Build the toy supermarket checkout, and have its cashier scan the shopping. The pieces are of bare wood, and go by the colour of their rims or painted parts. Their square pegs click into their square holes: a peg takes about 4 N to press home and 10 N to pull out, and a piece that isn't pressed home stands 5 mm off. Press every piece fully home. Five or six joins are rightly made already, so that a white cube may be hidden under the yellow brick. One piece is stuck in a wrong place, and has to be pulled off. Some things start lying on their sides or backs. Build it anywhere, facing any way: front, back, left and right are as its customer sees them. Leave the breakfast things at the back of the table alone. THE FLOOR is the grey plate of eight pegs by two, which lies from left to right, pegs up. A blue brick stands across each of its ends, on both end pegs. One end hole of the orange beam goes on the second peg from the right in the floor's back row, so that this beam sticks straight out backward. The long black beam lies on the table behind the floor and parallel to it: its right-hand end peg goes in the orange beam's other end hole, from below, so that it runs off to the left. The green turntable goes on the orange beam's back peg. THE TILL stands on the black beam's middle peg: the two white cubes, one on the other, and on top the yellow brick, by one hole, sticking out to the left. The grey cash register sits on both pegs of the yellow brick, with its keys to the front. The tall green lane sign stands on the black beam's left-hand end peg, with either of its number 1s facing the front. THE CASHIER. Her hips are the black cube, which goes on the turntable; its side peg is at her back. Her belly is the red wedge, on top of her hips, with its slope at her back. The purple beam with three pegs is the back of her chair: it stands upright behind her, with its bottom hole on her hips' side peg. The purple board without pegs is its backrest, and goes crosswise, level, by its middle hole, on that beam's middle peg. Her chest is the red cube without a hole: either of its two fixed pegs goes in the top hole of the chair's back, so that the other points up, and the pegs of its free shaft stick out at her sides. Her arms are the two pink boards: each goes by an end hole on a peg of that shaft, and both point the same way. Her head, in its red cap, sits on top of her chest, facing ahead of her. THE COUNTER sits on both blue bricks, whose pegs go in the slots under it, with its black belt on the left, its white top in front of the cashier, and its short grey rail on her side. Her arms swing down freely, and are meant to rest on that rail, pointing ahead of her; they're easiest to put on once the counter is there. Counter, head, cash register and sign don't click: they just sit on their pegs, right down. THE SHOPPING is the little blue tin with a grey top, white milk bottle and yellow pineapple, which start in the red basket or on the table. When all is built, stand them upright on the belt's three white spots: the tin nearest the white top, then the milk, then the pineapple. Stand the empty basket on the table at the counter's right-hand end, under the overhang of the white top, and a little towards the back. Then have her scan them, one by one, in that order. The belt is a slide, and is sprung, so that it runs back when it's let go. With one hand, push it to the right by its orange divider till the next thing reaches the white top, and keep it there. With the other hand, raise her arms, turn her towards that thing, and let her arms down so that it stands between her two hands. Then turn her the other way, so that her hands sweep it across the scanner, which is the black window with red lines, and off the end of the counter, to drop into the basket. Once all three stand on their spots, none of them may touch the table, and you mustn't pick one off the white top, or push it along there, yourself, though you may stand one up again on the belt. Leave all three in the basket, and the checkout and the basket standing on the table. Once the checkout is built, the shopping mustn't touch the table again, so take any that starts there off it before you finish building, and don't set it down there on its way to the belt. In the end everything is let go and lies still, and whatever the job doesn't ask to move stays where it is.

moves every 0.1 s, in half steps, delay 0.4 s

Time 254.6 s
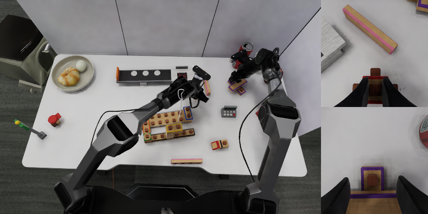C565 R586704383483596524584501555049 L540692358539582542575499434013

L538510460
L530512464
L524510470502502498490
L522504475
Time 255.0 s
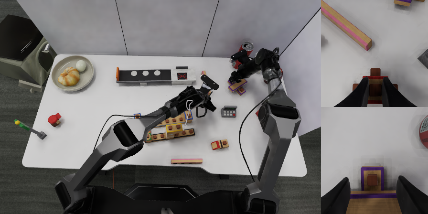C565 R586704383483596524584501555049 L547695350540582542574498432013

L521504477
L517506481
L513506485
L511504487502502500490
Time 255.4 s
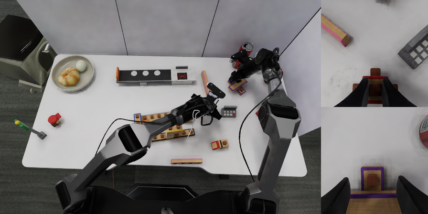C565 R586704383483596524584501555049 L553697343541581541572498431013

L511498489
L511496489
L511496489
L510496495
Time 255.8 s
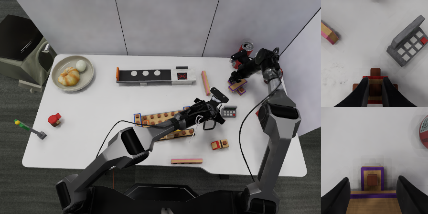C565 R586704383483596524584501555049 L555699339542581541572498431013

L506494500
L502494504
L502492504
L502492504
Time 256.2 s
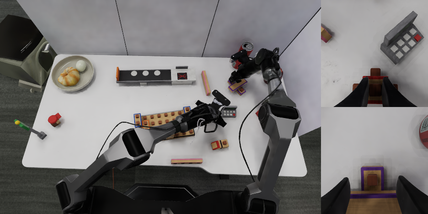C565 R586704383483596524584501555049 L557700336542581540571498430013

L502492504
L502494504
L502496502
hold
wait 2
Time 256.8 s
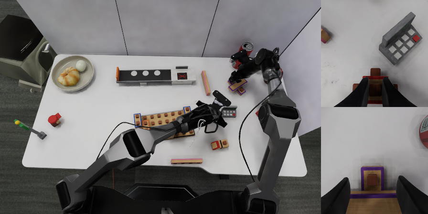C565 R586704383483596524584501555049 L557700336542581541571498430013

L500508500
L500516498
L498522498
L496526496
L492526498
L492522502
